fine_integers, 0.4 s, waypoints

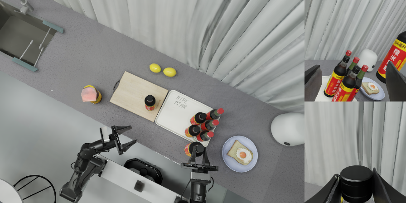R 308 -156 518, 94 34 2, 34 -94 1, 31. L 244 133 394, 72 -69 -1, -64 -67 38, 72. Camera 228 19 1418, 19 9 -98, 43 -90 0
30766,-15617,51777,-20161,-3655,-20522,3060,24423,13267,39406,17774,-3360,15059,7233

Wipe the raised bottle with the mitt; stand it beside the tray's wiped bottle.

31387,-21411,55206,-20321,-1169,-23148,2,27290,16510,35511,18922,-371,14514,7156
